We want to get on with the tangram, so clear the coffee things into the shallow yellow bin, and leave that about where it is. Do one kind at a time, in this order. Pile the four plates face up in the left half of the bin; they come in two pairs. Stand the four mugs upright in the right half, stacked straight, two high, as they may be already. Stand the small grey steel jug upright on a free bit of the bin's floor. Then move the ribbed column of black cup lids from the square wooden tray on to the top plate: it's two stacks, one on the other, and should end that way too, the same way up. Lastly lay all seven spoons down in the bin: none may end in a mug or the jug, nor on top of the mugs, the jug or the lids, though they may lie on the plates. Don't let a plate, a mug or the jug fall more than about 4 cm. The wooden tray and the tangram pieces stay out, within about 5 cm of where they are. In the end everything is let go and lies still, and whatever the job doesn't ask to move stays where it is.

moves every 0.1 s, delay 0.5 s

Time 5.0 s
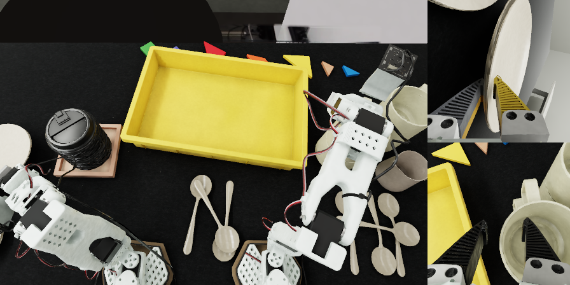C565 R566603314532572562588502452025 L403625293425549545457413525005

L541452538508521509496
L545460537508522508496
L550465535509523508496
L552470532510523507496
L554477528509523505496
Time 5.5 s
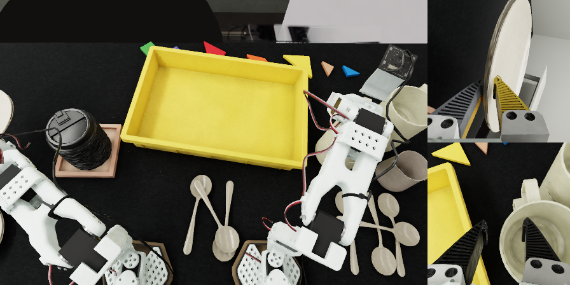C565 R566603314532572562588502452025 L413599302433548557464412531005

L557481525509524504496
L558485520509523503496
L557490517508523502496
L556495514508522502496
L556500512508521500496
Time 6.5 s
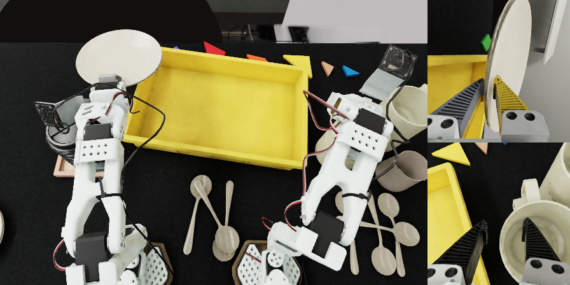C565 R566603314532572562588502452025 L468601328496549587498413549005

L507507506504502499496
L503500507507501498496
L503498507507500498496
L503496506506501499496
L503498506505501499496
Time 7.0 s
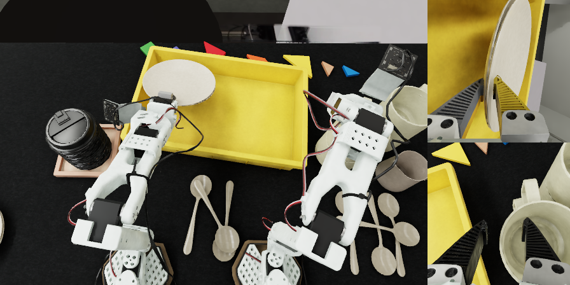C565 R566603314532572562588502452025 L486621330514562577512422561005

L503496505505500499518
L502493503504500499518
L501496501493500501514
L501499499483500503500
L502498499483500503500
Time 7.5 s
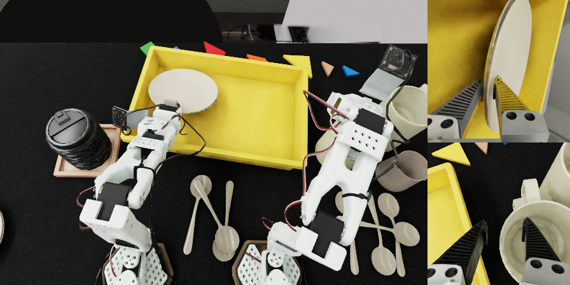C565 R566603314532572562588502452025 L486625331514560578512420559005

L502499500485500503500
L501503497484500503500
L501504495483500503500
L501500495486500503500
L500499494488500502500
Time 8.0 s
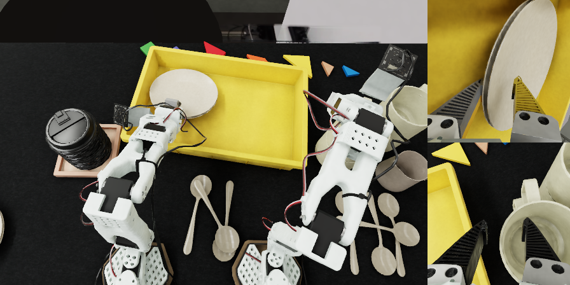C565 R566603314532572562588502452025 L486630328511580559516440578022

L502496499495501501500
L502494504
L502495504504500499500
L502494504504500499500
L503494505504500499500
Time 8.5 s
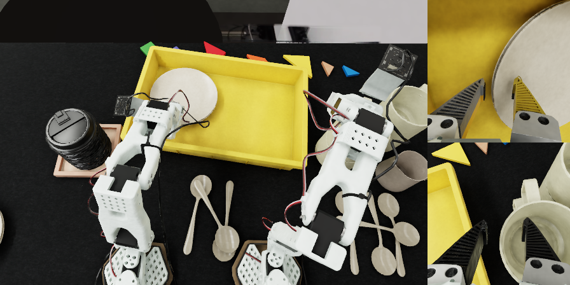C565 R566603314532572562588502452025 L485634323504596528518472594022

L503494504504500499500
L502496503
L501497502
L501498501
L501499501
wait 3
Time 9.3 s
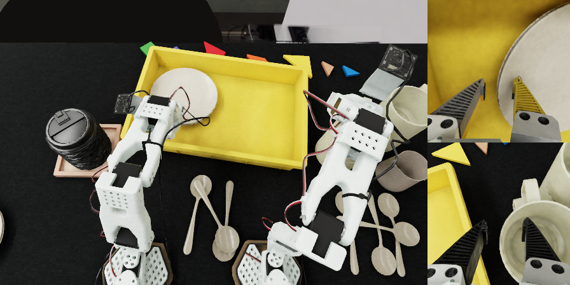C565 R566603314532572562588502452025 L485634324504596527519473594022

L499485497
L499470493502500500500
L489467486502496500510
L478470481499492500510
L467470476500487500507
L459467474504482500500
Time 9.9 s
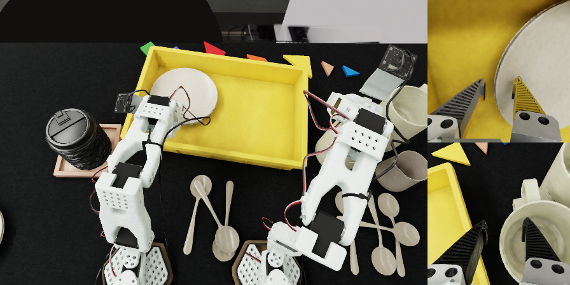C565 R566603314532572562588502452025 L485631323505596528519472594022

L454470473508478500500
L451474474510475501500
L448480475513472502500
L446485477516469505500
L446493475517469507500
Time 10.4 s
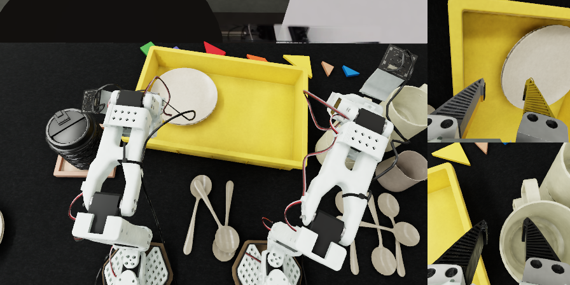C565 R566603314532572562588502452025 L473613314501594534504466594032

L446499472516469509500
L449507467513469510500
L451513463512469510500
L458520458509470510500
L464525453507471510500
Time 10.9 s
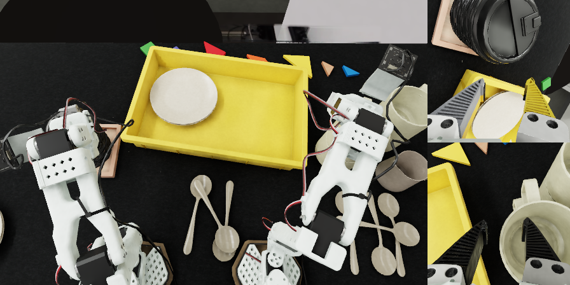C565 R566603314532572562588502452025 L445602302472580552463441571032

L474531451504472507500
L483537449502473504500
L493539454501477502500
L501541458499479499500
L499534472499486497500
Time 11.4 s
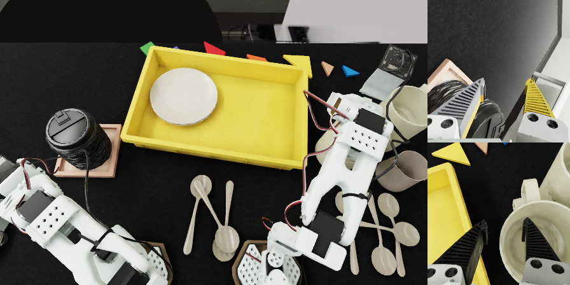C565 R566603314532572562588502452025 L420608282430558541449419529032

L496526486500492496500
L497514494500497498500
L499505497
L500500498
hold
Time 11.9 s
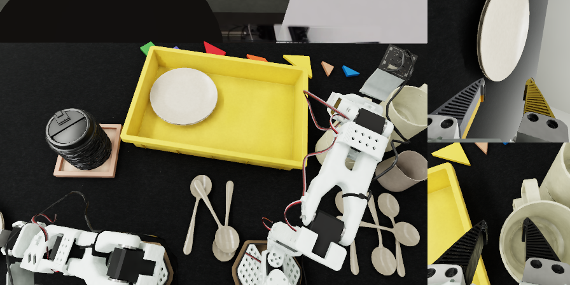C565 R566603314532572562588502452025 L415626261416553512448415507032

L500501498
hold
hold
hold
hold
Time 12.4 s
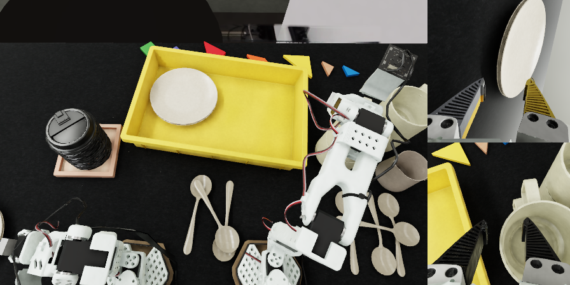C565 R566603314532572562588502452025 L414630260416554511446416506032

L493509501
L485518501
L483517501
L483511502
L484506502500500499500
L485503502
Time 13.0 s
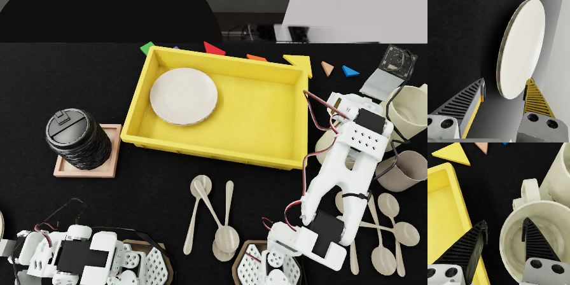C565 R566603314532572562588502452025 L413631259416553510447415506032

L485502502
L485502501
L491501501500500499468
L498501501500500499468
L501502500500500499480
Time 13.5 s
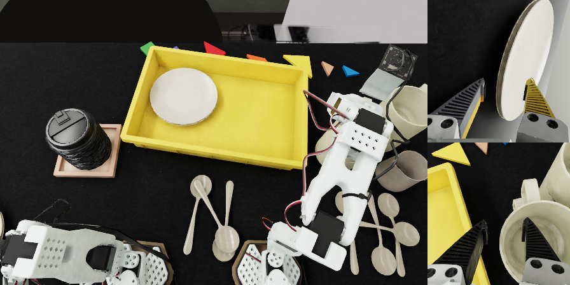C565 R566603314532572562588502452025 L404636260416554510446416505032

L501503500500500499494
L502503500500500498494
L502503500500500498494
L502503500
L502503500
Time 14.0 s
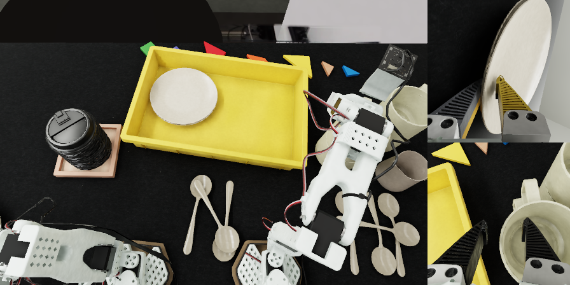C565 R566603314532572562588502452025 L399635261416553510448415505007

L501502500
hold
L501502500
hold
L499485500501500507494
L497470500502500514494
L499460509502503516494
L499451517502507517495
L504447525503510515500
L505436533505513517500
L511434538505516515500
L516435543504519513496
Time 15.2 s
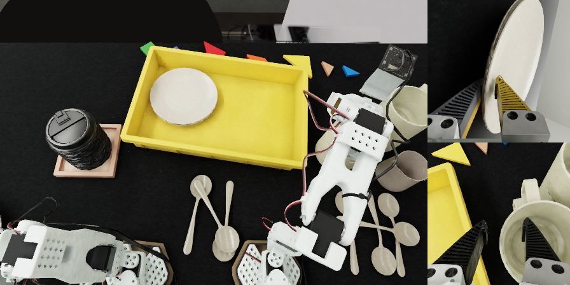C565 R566603314532572562588502452025 L401630261413548510452412505005

L519436544505520512496
L521437543506520513496
L526444542506521511496
L530449543506522509496
L535454542506523508496
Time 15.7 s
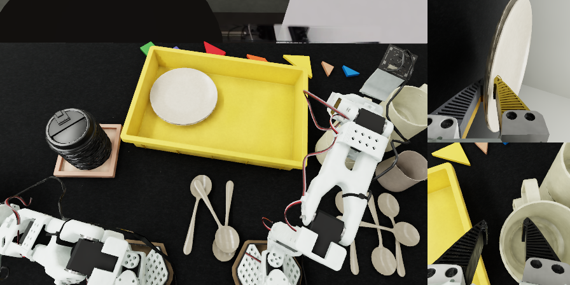C565 R566603314532572562588502452025 L408613276416545531458411515005

L539458541507524507496
L543469540506525504496
L545476539505525503496
L548483535504525503496
L550487533505524502496
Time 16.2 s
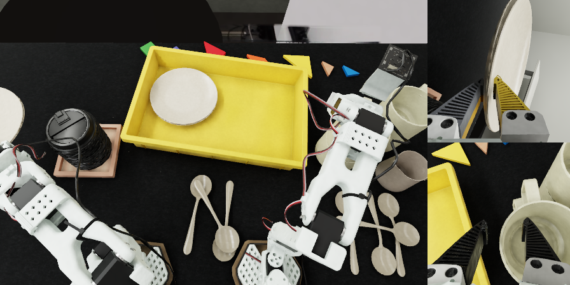C565 R566603314532572562588502452025 L421594298433541562470409528005

L551493529504523501496
L551497526504523501496
L551499523505521501496
L551502521505521501496
L550508518504520501496
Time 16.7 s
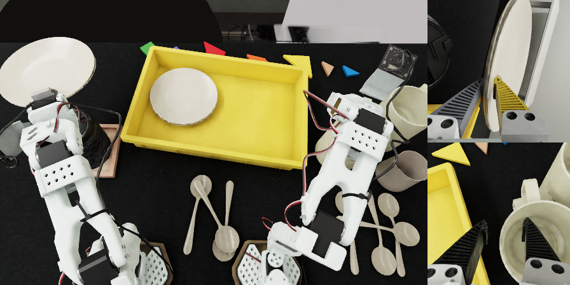C565 R566603314532572562588502452025 L445593318467547582482412543005

L549512515504518500496
L543516511503515500496
L538517510503513500496
L522511507504507499496
L509505505505503499496
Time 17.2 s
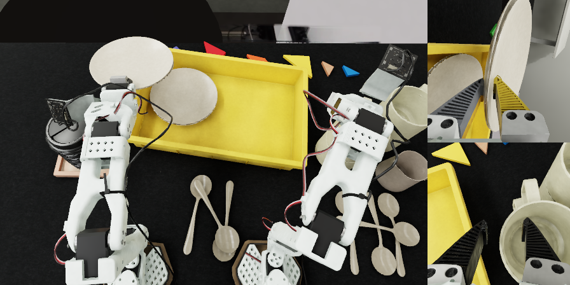C565 R566603314532572562588502452025 L471604329500554584500416554005

L503500506506501499496
L502499506506500499496
L502500504504500499496
L502501503
L501498503503500500518
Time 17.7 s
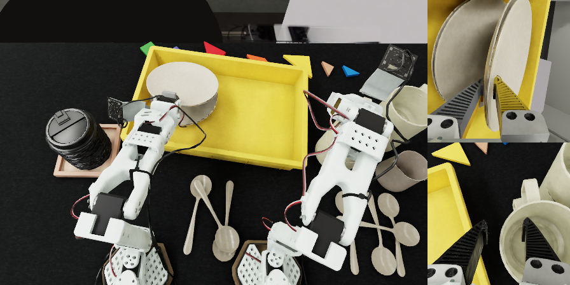C565 R566603314532572562588502452025 L486620331515562577512421560005

L502495502503500500518
L501499499491500501514
L501499498481500503500
L501499499482500503500
L501499499486500503500
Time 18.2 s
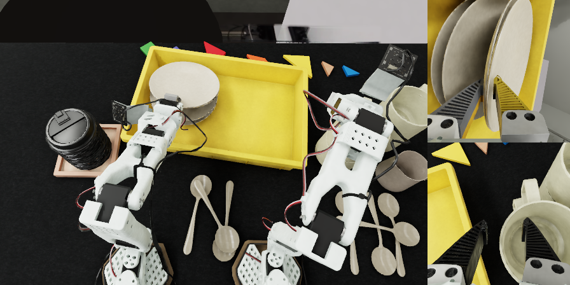C565 R566603314532572562588502452025 L487623332515560579512420559008

L500501495487501502500
L500501493488500502500
L500496494492500501500
L500491494495501501500
L501493497
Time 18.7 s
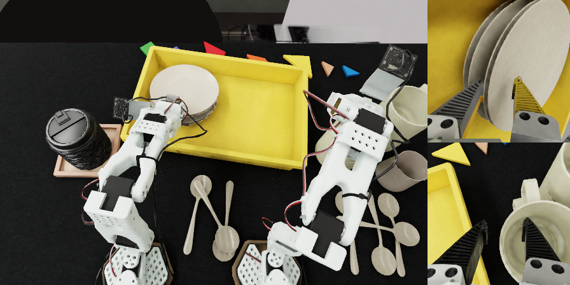C565 R566603314532572562588502452025 L486629328509585552516447583022

L502493503503500499500
L501493504504500499500
L502493504504500499500
L502493504504501499500
L502493504504501499500
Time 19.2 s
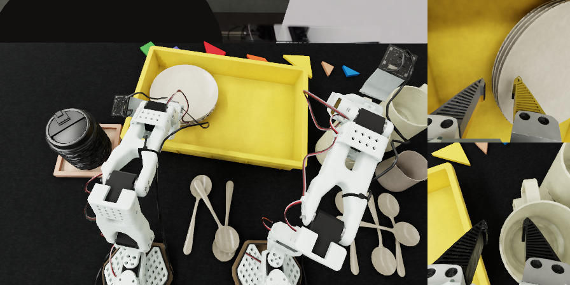C565 R566603314532572562588502452025 L485631323506594535518465592022

L501495502
L501496502
L501498501
hold
hold
hold
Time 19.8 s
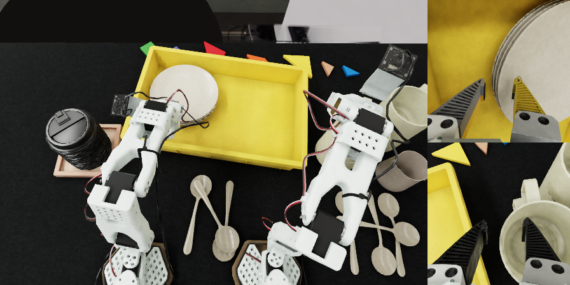C565 R566603314532572562588502452025 L485629324506593536518463591022

hold
R501510499500500499500
R502520498501500498500
R503520496500501499500
R505515495499502500500
R504507497499502500475
R501502499499500500475
R500501500499499500486
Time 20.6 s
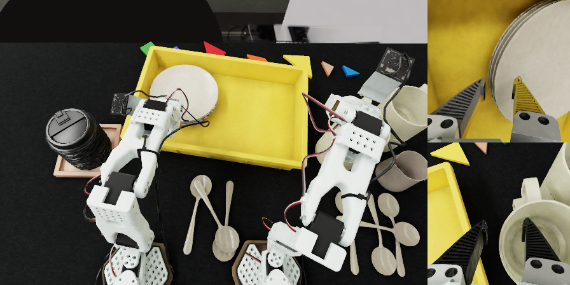C565 R566607314533571562587502452025 L485629324507593537518462591022

hold
hold
hold
hold
hold
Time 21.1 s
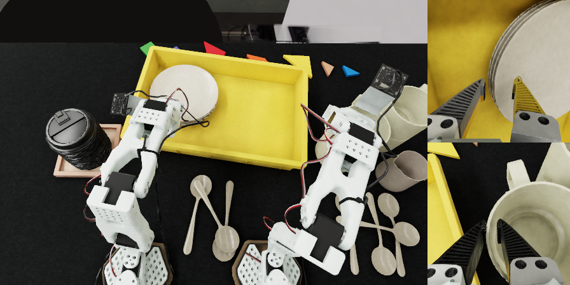C565 R568610313534571561586502449003 L485629324507592537518462591022

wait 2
R501486500502500499498
R501471501504500498498
R494466506506497497498
R488465511508494496498
R470472519507486497498
R455476527508479496498
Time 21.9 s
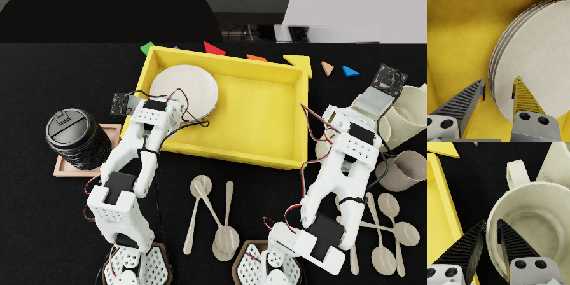C565 R568610313533573560586502450003 L485629324507592537518462591022

R446482529506476498498
R444485527503476499498
R445493525500478500498
R446499524498479500498
R460513521498485500498
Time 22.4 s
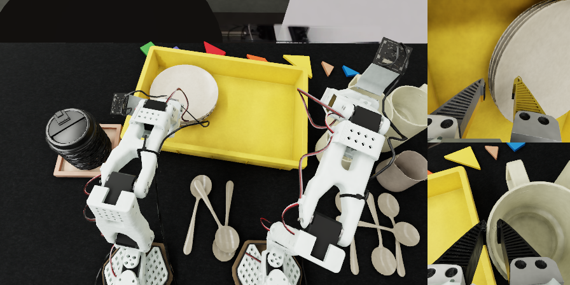C565 R558598319525568569594502465003 L485629324507592537518462591022

R472524518500490500498
R486538513501495500498
R492547510
R497537504501499500498
R497523502
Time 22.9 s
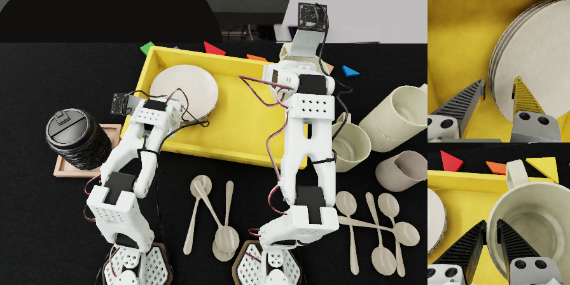C565 R532599332499571571600501500003 L485629324507592537518462591022

R498511502503500500498
R498510501
R497502502502499500515
R498497502502499500515
R498497501502500500512
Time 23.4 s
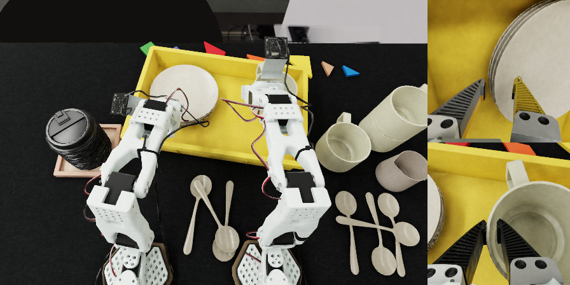C565 R530620336497571570600501503003 L485629324507592537518462591022

R498497501
R498497501
R498497501
R498498500
R498499500
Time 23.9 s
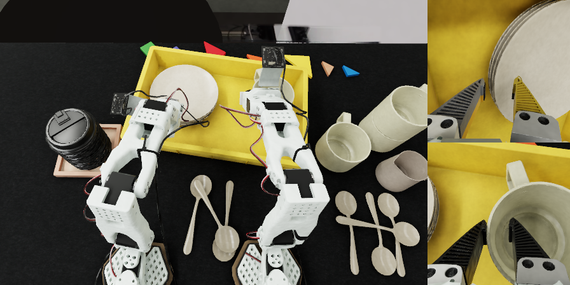C565 R530623336497570571600501503016 L485629324507592537518462591022

hold
hold
hold
R498495498499500501500
R496492497497500501500
R503481497498501501508
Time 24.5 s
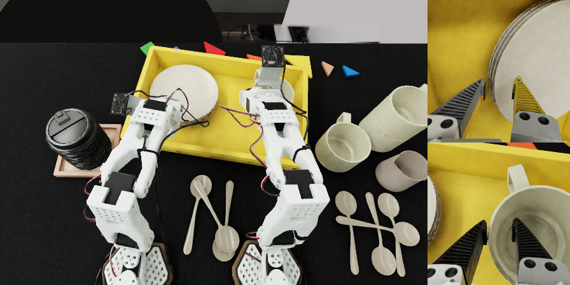C565 R529622336497570572600501504016 L485629324507592537518462591022

R510472499500504500508
R529474496504511501505
R547482492506517501500
R560487486506522500500
R565489483505524500500
R567487482505525499500
R566486482504524499500
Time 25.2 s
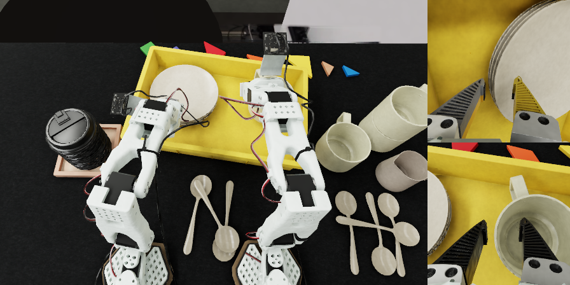C565 R532612335499569572600501501023 L485629324507592537518462591022

R566484482505524498500
R565484481506523497500
R565488479505522497500
R565488478505522497500
R563496475504521497500
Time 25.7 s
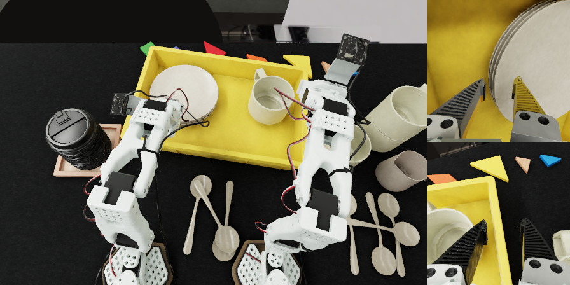C565 R563604327529561574592502462023 L485629324507592537518462591022

R562501472504520496500
R544511478501514499500
R527518484498509502500
R513514493498504503500
R506506495
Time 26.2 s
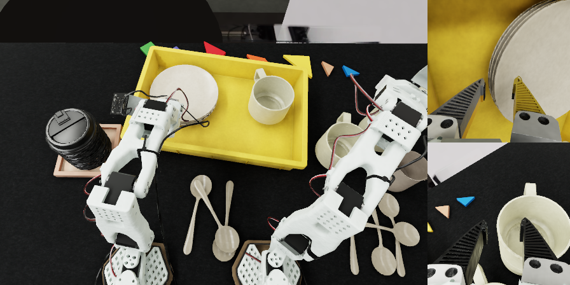C565 R596596318559549564572502431023 L485629324507592537518462591022

R502502497
R502502497
R502503497
R502502497
R501503498
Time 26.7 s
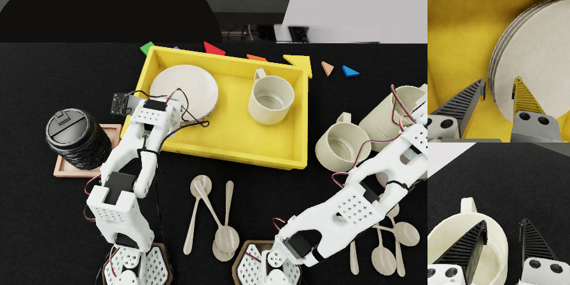C565 R608600312568548555562502422023 L485629324507592537518462591022

R501502498
hold
hold
hold
hold
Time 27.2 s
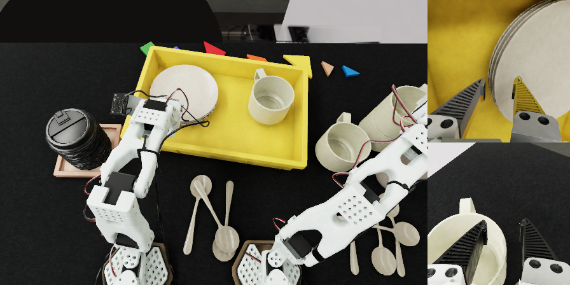C565 R609600311568548555562502421023 L485629324507592537518462591022

R501509499498500503500 L499487496
R501519499496501505500 L498476492
R501524499495501506500 L491473484502502501500
R500523500495500506500 L484474478504504503500
R502516497497501504500 L474482468504508508500
R504506494499502502500 L467489462505512513500
R503500496500501500477 L463502463499513515500
R501500499500501500477 L463510467494513516500
R501500499500500500487 L466515473492513515540
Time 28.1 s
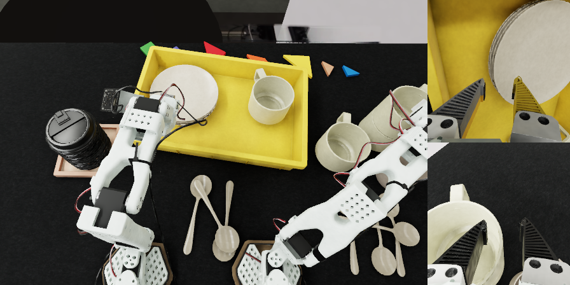C565 R609608311564557551561502421023 L482617318506591542521458588022

R500500500500500500495 L467516479493513514540
R501501499500500500495 L467517483496513515540
R501500499500500500495 L467515486499512516540
L469512489503511519533
L471509492507509523519
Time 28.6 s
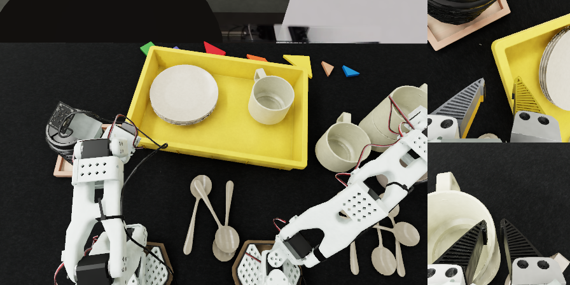C565 R610610310564558550560502420006 L463618301491591540554471579034

L474505495511507526506
L476503497512505528500
L481505500511503524500
L486507502510501519500
L491509503508501513500
